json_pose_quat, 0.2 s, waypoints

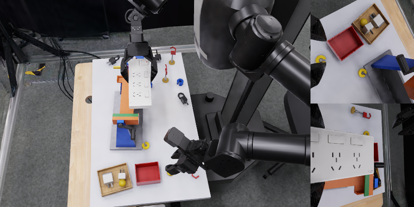R 308 47 279, 4 61 -79, 100 -6 0, 86. L 221 355 190, 41 -28 -87, -57 -82 0, 37. Camera 312 724 1192, -5 -53 -85, -99 10 0
{"right": {"position": [0.308, 0.047, 0.279], "rotation": [0.221, -0.688, -0.650, -0.235], "gripper": 0.086}, "left": {"position": [0.221, 0.355, 0.190], "rotation": [0.077, 0.922, -0.290, 0.245], "gripper": 0.037}}

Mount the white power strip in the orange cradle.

{"right": {"position": [0.353, 0.044, 0.263], "rotation": [0.207, -0.703, -0.638, -0.237], "gripper": 0.072}, "left": {"position": [0.222, 0.355, 0.191], "rotation": [0.076, 0.921, -0.291, 0.246], "gripper": 0.038}}
